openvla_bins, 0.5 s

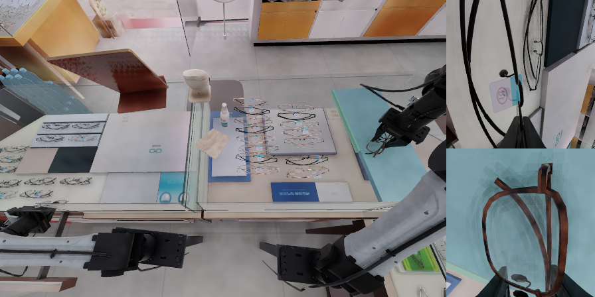R 484 -22 545, -1 50 86, 67 64 -37, 31. L -654 219 686, 8 -37 92, -2 -93 -37, 3. Camera 767, -4 -44 -90

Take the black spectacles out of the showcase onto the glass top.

124 126 113 127 109 87 69 126 143 91 128 126 128 0
